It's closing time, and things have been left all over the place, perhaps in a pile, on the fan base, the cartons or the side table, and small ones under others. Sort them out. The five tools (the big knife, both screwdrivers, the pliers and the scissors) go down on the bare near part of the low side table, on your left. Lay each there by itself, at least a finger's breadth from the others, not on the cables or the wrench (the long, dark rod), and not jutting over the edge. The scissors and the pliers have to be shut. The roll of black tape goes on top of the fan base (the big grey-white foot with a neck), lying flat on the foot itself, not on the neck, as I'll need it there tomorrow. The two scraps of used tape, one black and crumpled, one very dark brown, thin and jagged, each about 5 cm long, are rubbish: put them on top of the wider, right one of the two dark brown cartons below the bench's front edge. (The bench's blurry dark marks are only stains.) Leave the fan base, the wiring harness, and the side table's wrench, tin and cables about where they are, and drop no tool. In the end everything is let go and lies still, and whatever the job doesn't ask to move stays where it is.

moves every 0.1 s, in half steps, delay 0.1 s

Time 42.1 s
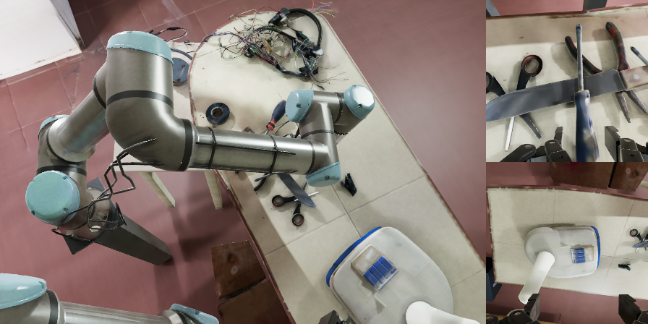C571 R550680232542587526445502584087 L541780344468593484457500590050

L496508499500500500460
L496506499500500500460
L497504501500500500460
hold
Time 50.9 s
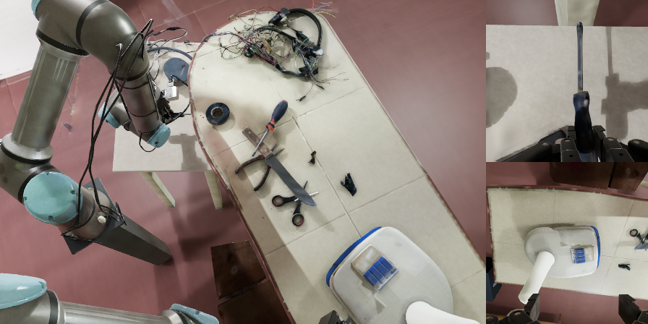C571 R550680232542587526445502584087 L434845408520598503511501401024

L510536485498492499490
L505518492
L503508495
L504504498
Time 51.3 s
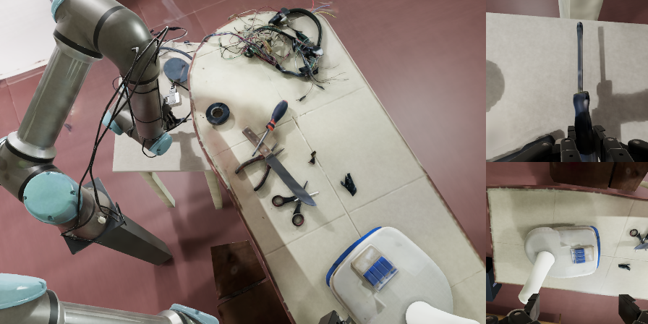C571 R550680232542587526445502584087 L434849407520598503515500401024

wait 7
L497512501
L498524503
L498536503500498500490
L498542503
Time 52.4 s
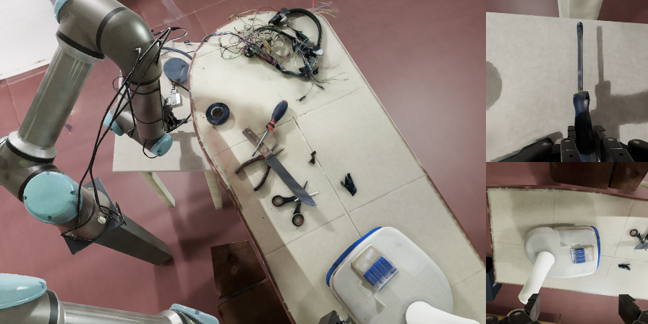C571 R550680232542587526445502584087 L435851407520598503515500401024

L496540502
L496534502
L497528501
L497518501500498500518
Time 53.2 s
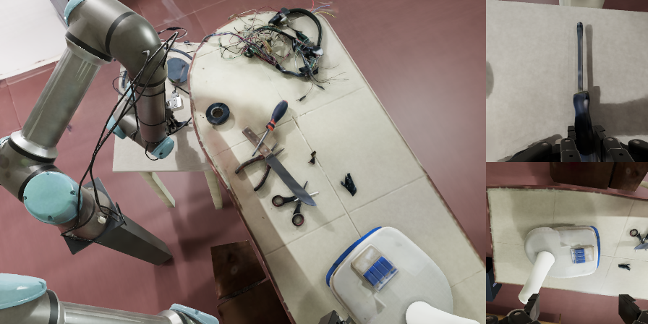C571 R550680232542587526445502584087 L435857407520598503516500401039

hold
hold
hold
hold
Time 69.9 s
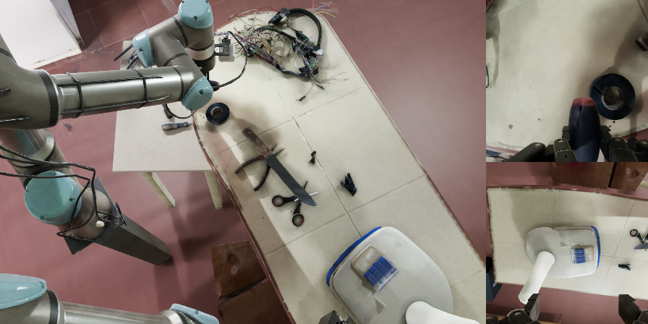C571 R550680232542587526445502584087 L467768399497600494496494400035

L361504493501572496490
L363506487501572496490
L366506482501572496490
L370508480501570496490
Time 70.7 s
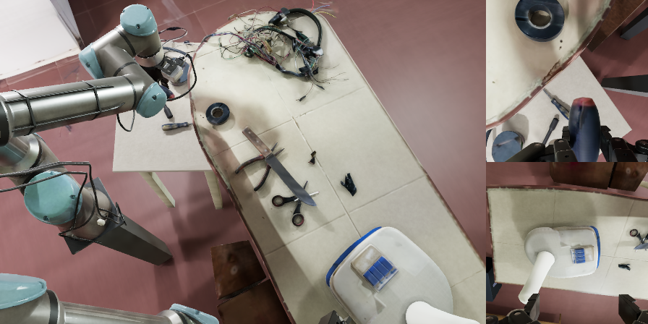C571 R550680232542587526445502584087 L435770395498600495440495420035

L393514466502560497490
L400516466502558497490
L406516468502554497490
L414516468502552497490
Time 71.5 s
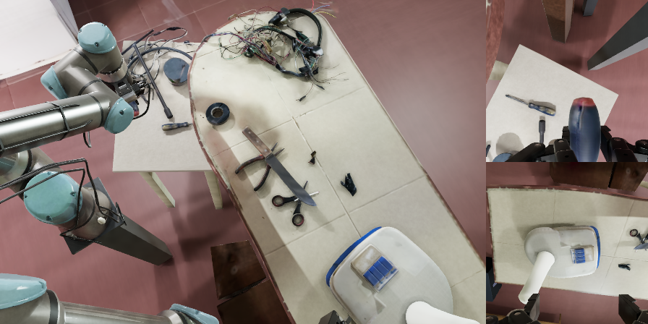C571 R550680232542587526445502584087 L413774387498600496411497454035

L450510477501530498490
L460508481501524498490
L469506485501520498490
L478504490501514498490
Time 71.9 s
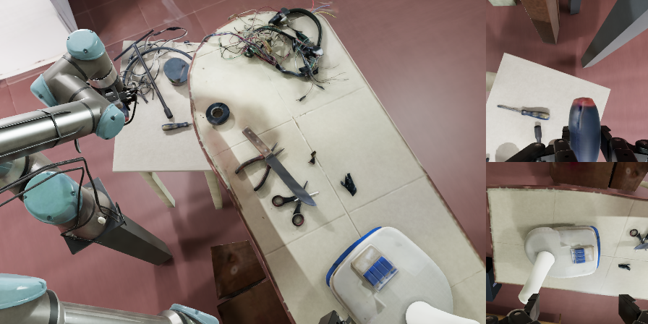C571 R550680232542587526445502584087 L407775384498600497406497465035

L487502494502508501490
L492502497
L496500499
hold
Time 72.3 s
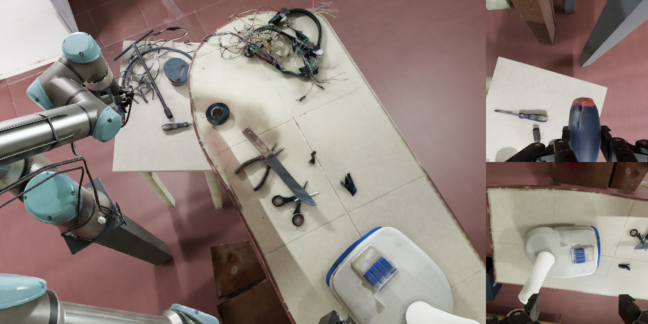C571 R550680232542587526445502584087 L406776383498600497405497468035

hold
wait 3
L503502502500502500490
L509510508498510499490
L521520516499520497490
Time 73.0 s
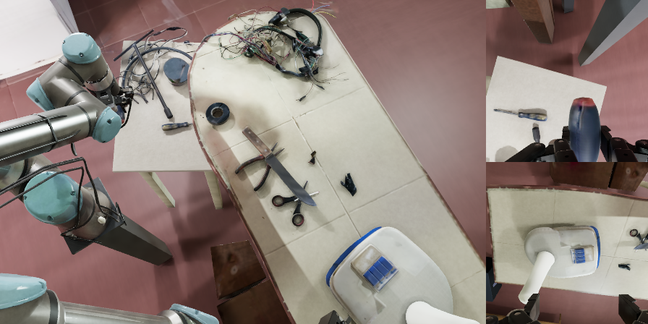C571 R550680232542587526445502584087 L406776383498600498405497469035

L533534526499532497490
L548550536499544497490
L560566544499556497490
L570584550499568497490
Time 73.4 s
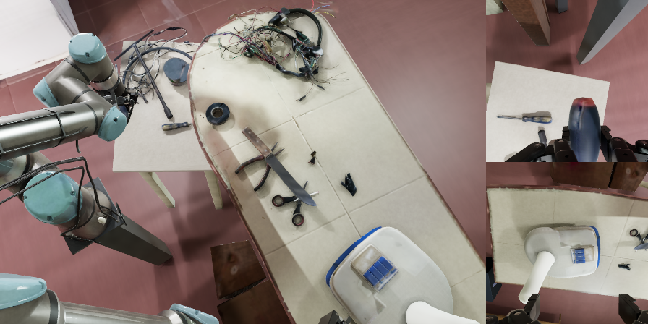C571 R550680232542587526445502584087 L410780386498600498401498483035

L576602552499576497490
L582620551499586497490
L582636546501592498490
L582650539502596497490
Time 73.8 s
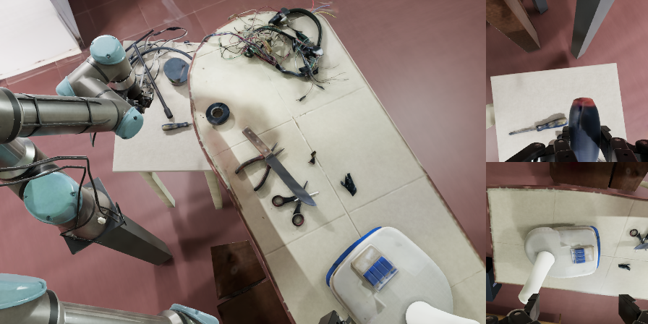C571 R550680232542587526445502584087 L419793392498600498401499516035

L577662531502600497490
L571670520501602498490
L563674510499602497490
L553676499499600497490
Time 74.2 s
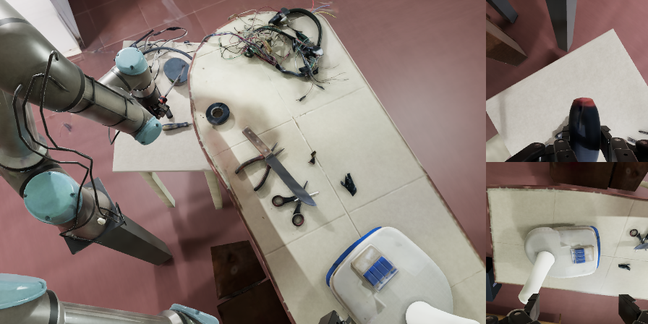C571 R550680232542587526445502584087 L428812396499600499416499555035

L542672491499596497490
L531664482501590498490
L522652476501582498490
L513636473501574498490
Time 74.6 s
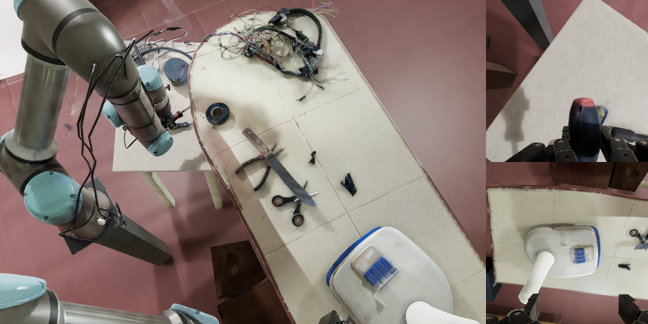C571 R550680232542587526445502584087 L433832395499600500444500583035

L506618473501562498490
L502594475500550500490
L500570481500536500490
L500544488500524500490
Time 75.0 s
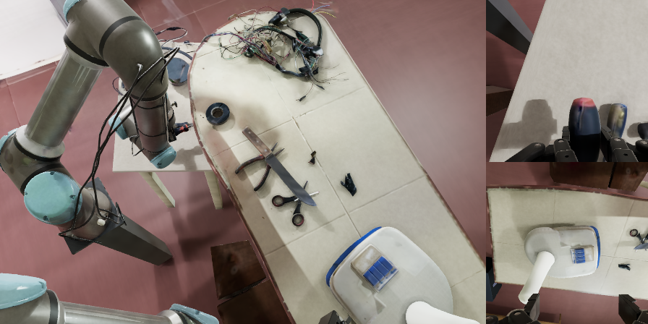C571 R550680232542587526445502584087 L434846392500600500467500594035

L500526493500514500490
L501514496500508500490
L501508498
L500506500
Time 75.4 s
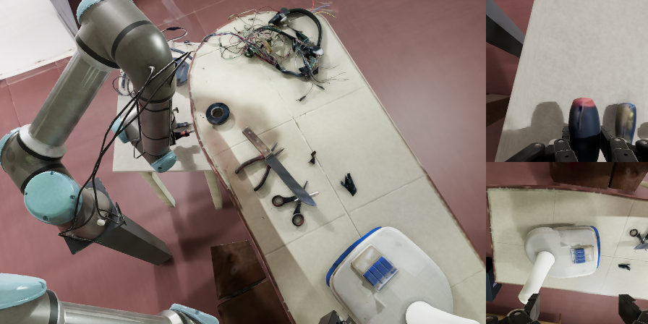C571 R550680232542587526445502584087 L434848391499600500472500596035

hold
hold
hold
hold
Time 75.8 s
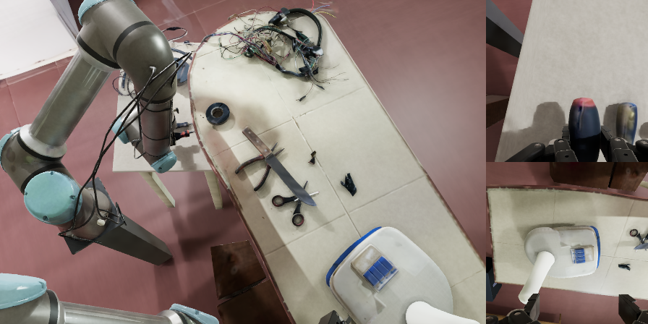C571 R550680232542587526445502584087 L434849391499600500473500596035

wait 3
L500510500
L500522500500498500490
L502534501
L501542503500496500490
L501540503
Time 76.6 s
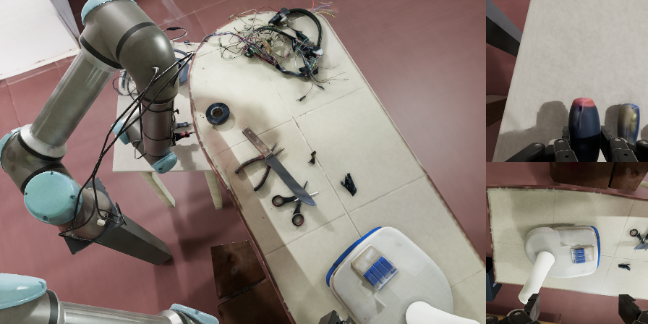C571 R550680232542587526445502584087 L434852391499600500472500596035

L501536503
L500530500
L500520500500498500518
L500512500500498500518
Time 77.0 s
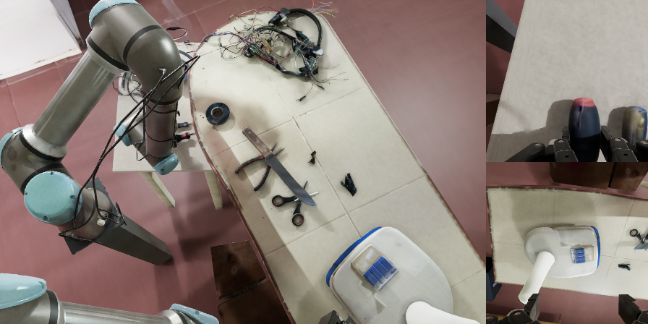C571 R550680232542587526445502584087 L434856391499600500471500596035

L500506500500498500518
L500502500500500500518
L500502500500500500518
hold
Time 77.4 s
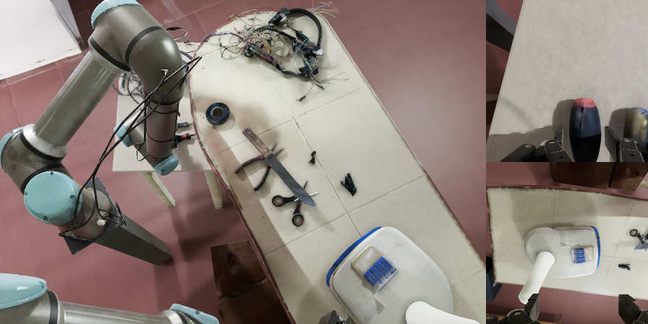C571 R550680232542587526445502584087 L434857391500600500470500596053

hold
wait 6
L501488498
L501476498
L501464498
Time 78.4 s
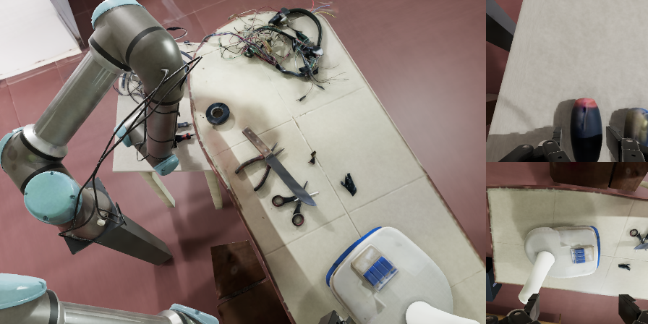C571 R550680232542587526445502584087 L434857391499600500471500596053

L500454500
L500454500
L500452500
L500452500
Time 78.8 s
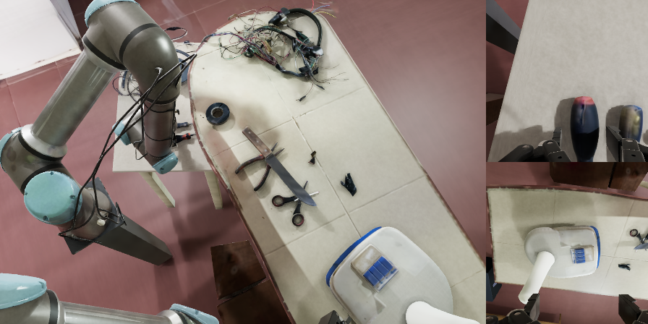C571 R550680232542587526445502584087 L434851391499600500471500596053

L500452500
L500462500
L500474500
L500484500
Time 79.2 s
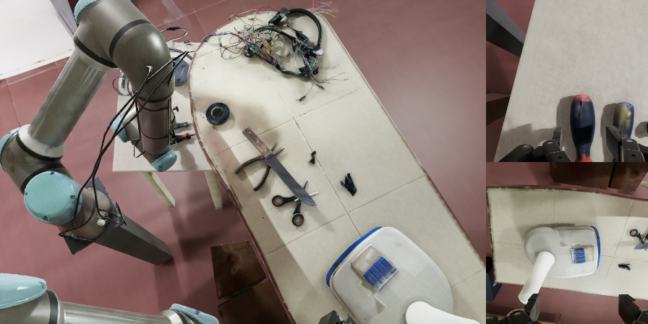C571 R550680232542587526445502584087 L434846392499600500471500596053

L500490500
L500494500
hold
hold
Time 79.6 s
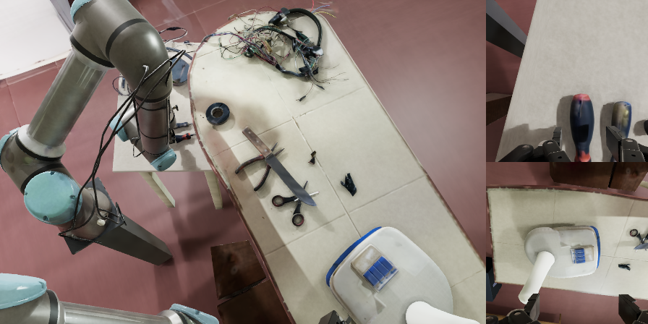C571 R550680232542587526445502584087 L434845392499600500471500596053

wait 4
L502494501
L507476504500504500500
L512448508500506500500
L517414514500512500500
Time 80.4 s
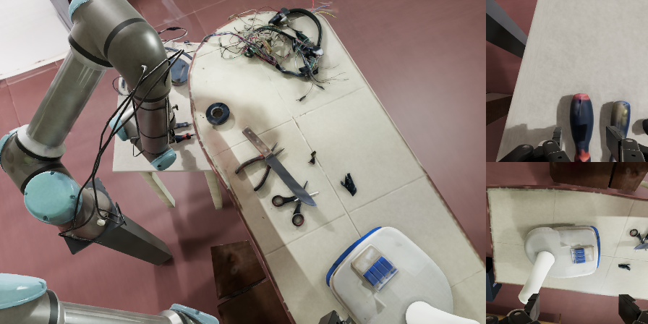C571 R550680232542587526445502584087 L434844392499600500471500596053

L519380515500516500500
L518348512500520500500
L513322506500522500500
L502304497500524500500
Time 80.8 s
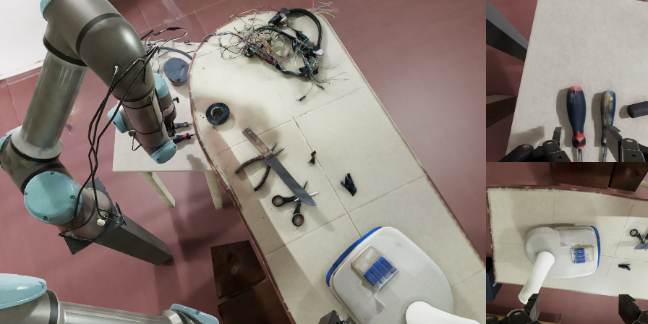C571 R550680232542587526445502584087 L436828394499600500478500597053

L488296485500526500500
L474296474500528500500
L461304460500528500500
L452320452500526500500
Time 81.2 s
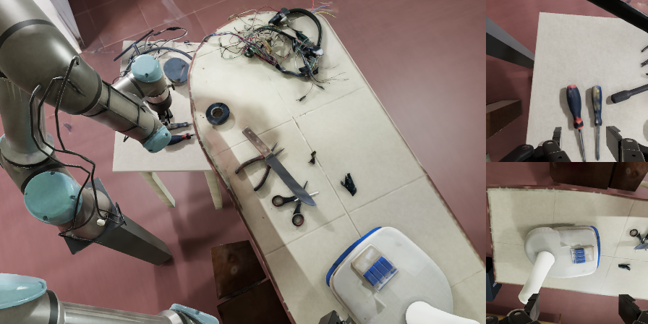C571 R550680232542587526445502584087 L435804392500600500488500599053

L446340448500524500500
L446366448500522500500
L451394454500518500500
L462426463500514500500
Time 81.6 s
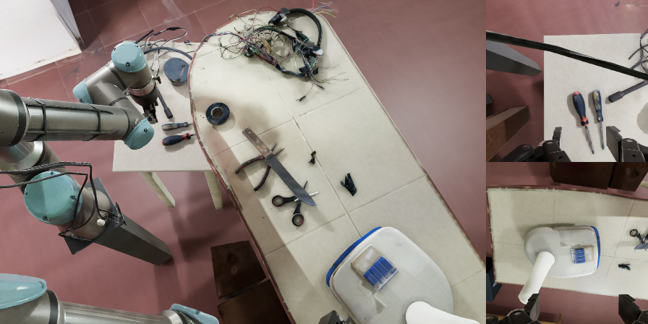C571 R550680232542587526445502584087 L429785386500600500498500600053

L473454475500508500500
L484474485
L491486492
L498494496
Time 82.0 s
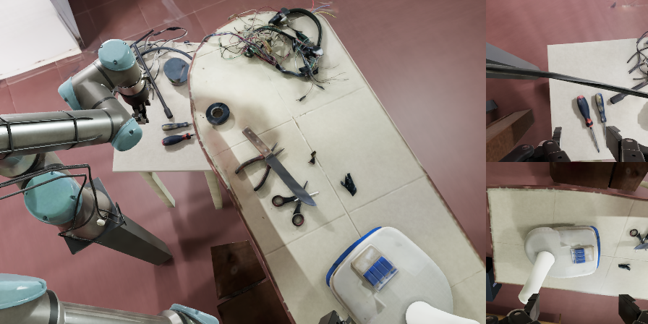C571 R550680232542587526445502584087 L426779383500600500501500600053

hold
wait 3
L524496504498508499500
L587488509498526499500
L680476505496554495500
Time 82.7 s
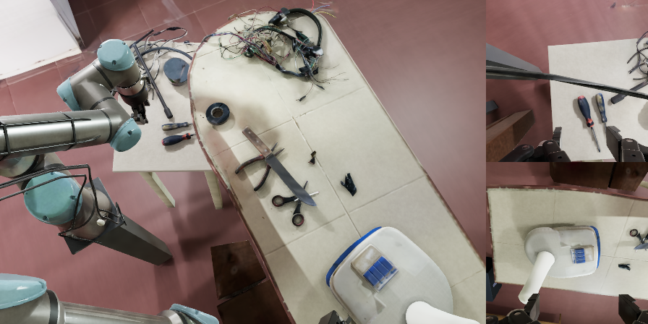C571 R550680232542587526445502584087 L427779383500600500503500600053

L782468488497582491500
L750474486495572492500
L809474450495588490500
L733482454495564492500
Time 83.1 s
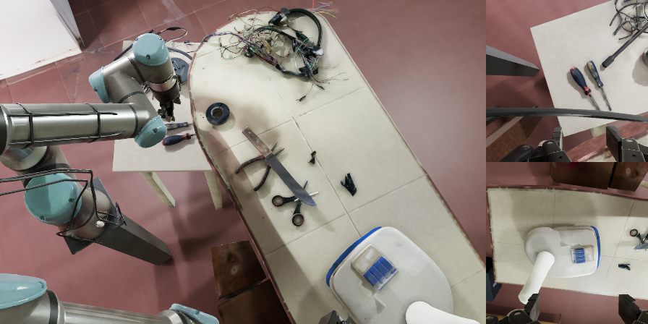C571 R550680232542587526445502584087 L456775383502600498532501595053

L781484413497578491500
L711488425497560493500
L746492390495570492500
L682494411497554493500
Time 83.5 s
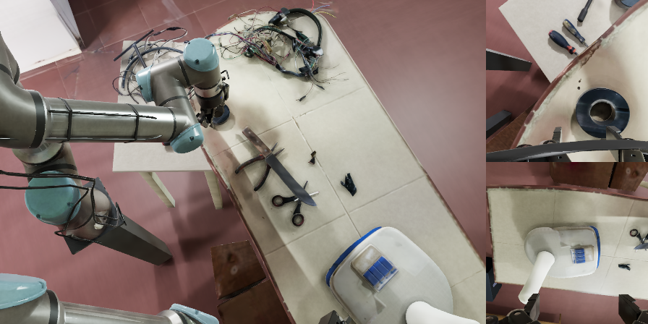C571 R550680232542587526445502584087 L486773374505600495558501581053

L691498390497558493500
L658500400497548493500
L617500423498536496500
L577500448497522498500
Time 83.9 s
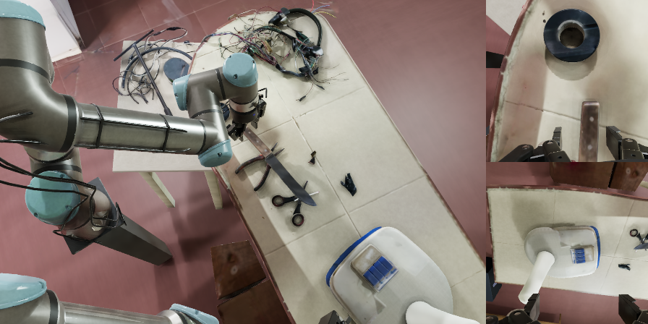C571 R550680232542587526445502584087 L507773362506600493575500566053

L543500471498512499500
L521502485498506499500
L510502495
L504502498
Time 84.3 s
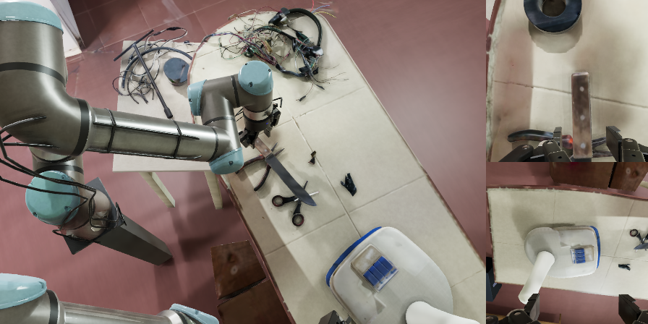C571 R550680232542587526445502584087 L512773358506599492578500562053

hold
hold
hold
hold
L499512502502500501486
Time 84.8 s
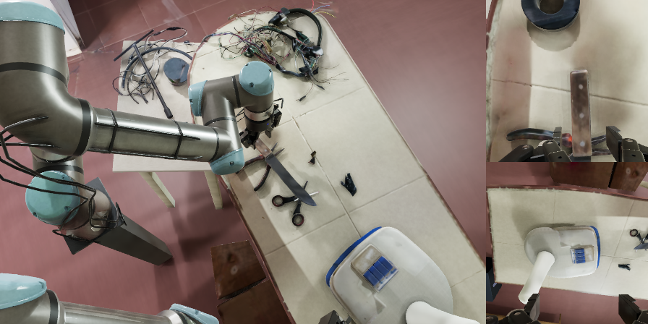C571 R550680232542587526445502584087 L513773358507599492579500562053

L499524502502500501486
L499528502503500502486
L497536501
L498540499502500501493
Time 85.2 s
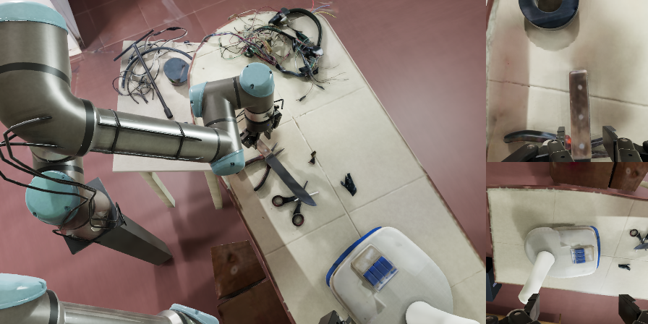C571 R550680232542587526445502584087 L513776358506599492579500562038

L499544497
L499540497
L499534497
L497528498
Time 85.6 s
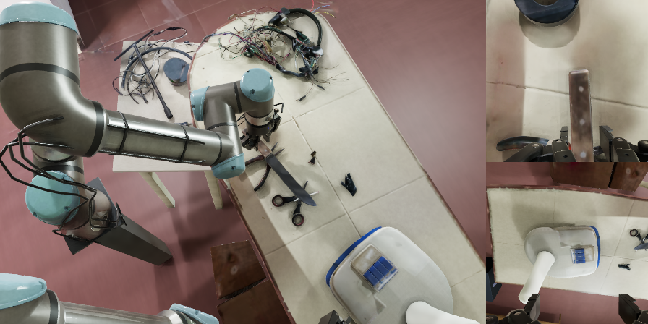C571 R550680232542587526445502584087 L513780358506600493579499561038

L497520498
L497512498
L498508499499500502461
L498504499499498502461
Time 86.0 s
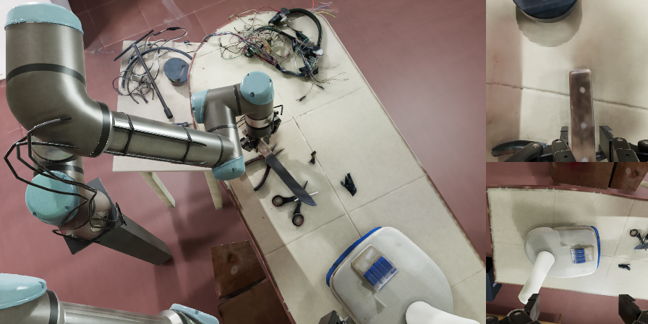C571 R550680232542587526445502584087 L513782358506600493579499561038

L498502499499498502461
hold
L499500502502500501470
L499500502502500501473
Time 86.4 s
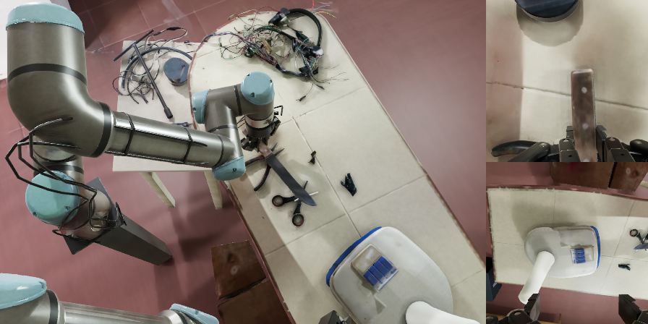C571 R550680232542587526445502584087 L513783358506600492578500562027

L499500502500500500473
L499500502500500500473
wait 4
L500488500
L500476500
L500464500
L502454501
L500450500
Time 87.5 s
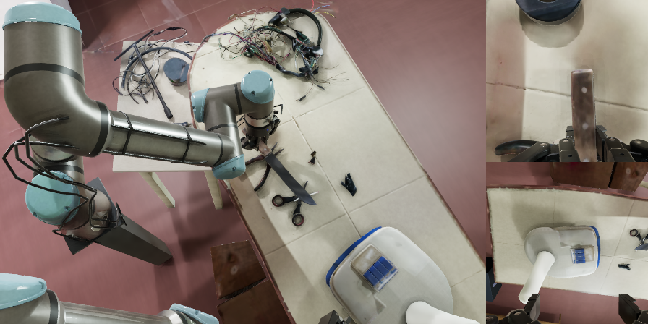C571 R550680232542587526445502584087 L513780358505600492578501562027

L500448500
L500448500
L502452501
L503462499
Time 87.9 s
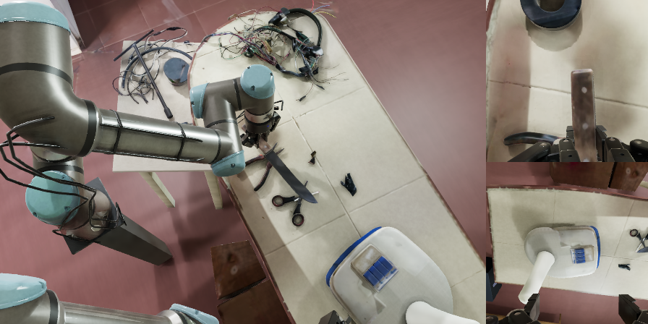C571 R550680232542587526445502584087 L513774358505600492578501562027

L503474499
L503484499
L501490498
L501494498
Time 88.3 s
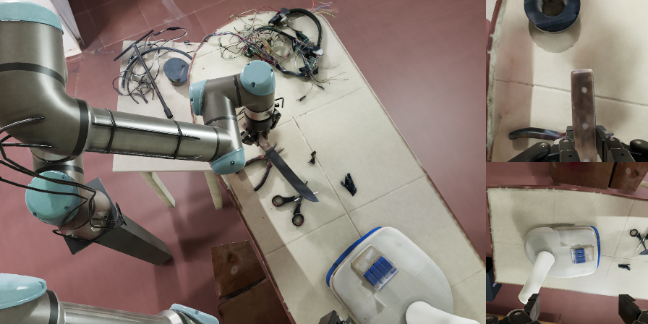C571 R550680232542587526445502584087 L513772358505600492578501562027

L501496498
hold
hold
hold
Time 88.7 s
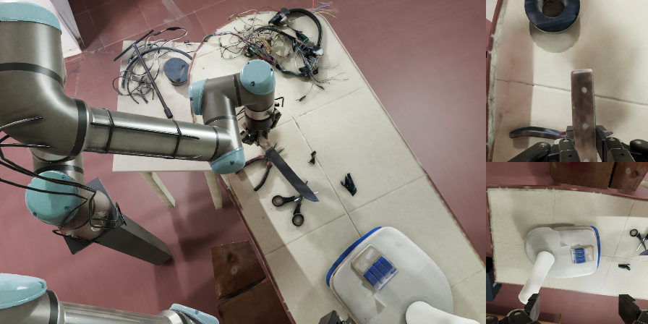C571 R550680232542587526445502584087 L513771358506600492578500562027

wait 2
L486502510
L446504532503504499490
L385508563504506501490
L311514592506510502490
L241520608506514502490
L279518587506512502490
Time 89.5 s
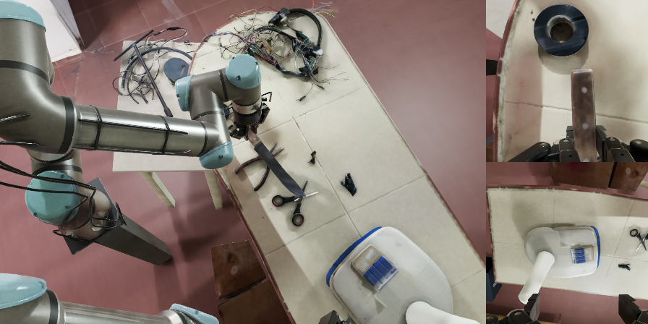C571 R550680232542587526445502584087 L498772366506600494580499560026

L239526578505514503490
L304522552503510502490
L262532543505512503490
L228540526505514503490
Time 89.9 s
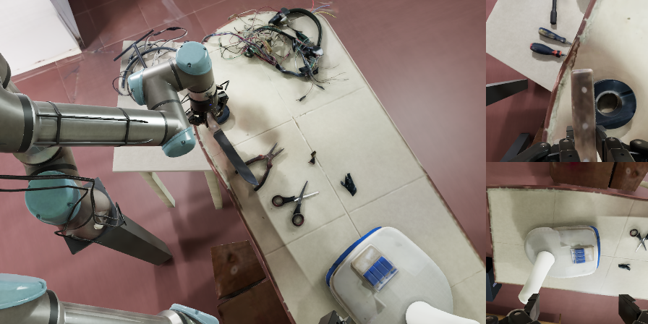C571 R550680232542587526445502584087 L470774375505600495583499555026

L275534516503512502490
L257542499502512504490
L263546482502512504490
L277546472502512504490
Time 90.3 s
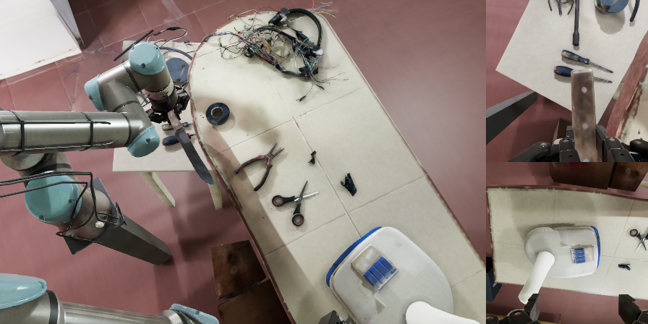C571 R550680232542587526445502584087 L441779377503600497586499551026

L317540469502510504490
L374528473501508503490
L424518481
L459510490
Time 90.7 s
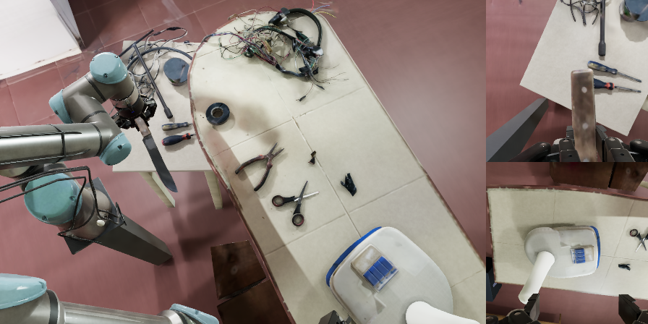C571 R550680232542587526445502584087 L421783374502600497588499547026

L479506496
L488504497
L494504498
L496502499
